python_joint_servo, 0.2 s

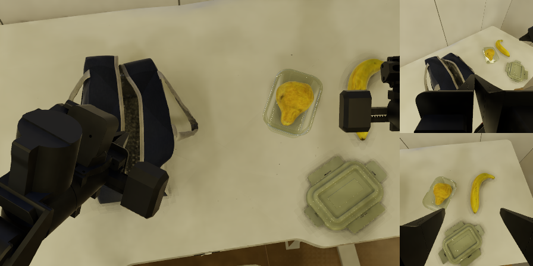R joints -7 85 74 -44 -1 -1, 385 -353 203, 58 -6 -81, -10 -99 0, 86. L joints -38 81 86 -43 -2 -1, 324 65 329, 65 -46 -60, -58 -81 0, 0. Camera 50 1 923, 41 -6 -91, -14 -99 0
right.servo_j([-0.119, 1.475, 1.295, -0.765, -0.009, -0.010])
right.gripper.move(0.086)
left.servo_j([-0.656, 1.407, 1.508, -0.746, -0.034, -0.020])
left.gripper.move(0.000)

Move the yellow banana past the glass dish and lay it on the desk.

finish()
